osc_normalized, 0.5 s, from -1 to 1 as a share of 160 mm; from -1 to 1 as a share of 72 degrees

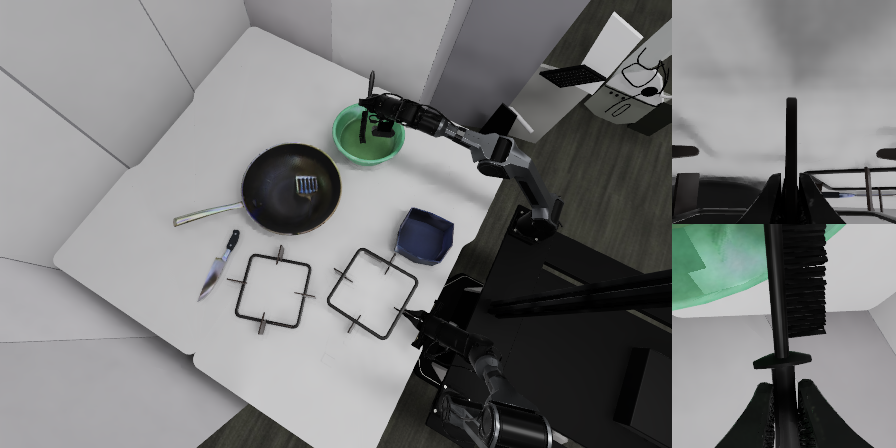R 637 -354 199, 67 -38 -63, 70 59 39, 11. L 216 155 78, 76 -4 -65, 4 100 -2, 4. Camera 375 299 1095, 16 -26 -95, -86 -51 0

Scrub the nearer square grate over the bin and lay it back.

[0.000, 0.000, 0.000, 0.000, 0.000, 0.000, 1.00, 0.001, 0.000, -0.002, 0.001, -0.002, -0.001, 1.00]
